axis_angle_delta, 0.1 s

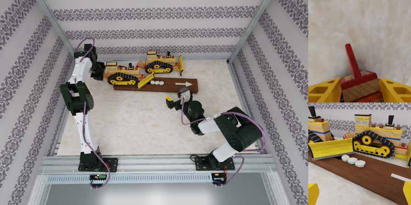R 358 -117 131, 89 44 -10, 44 -90 1, 93. L 538 344 94, 32 -4 -95, 94 -15 32, 40. Camera -102 2 848, 49 1 -87, -1 -100 -1

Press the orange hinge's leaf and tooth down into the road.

right position: 0.0 0.0 0.0; rotation: 0.28 0.51 -0.81 0.1; gripper: 9.3
left position: -0.4 -0.5 -0.3; rotation: -0.49 0.87 0.00 1.3; gripper: 6.3
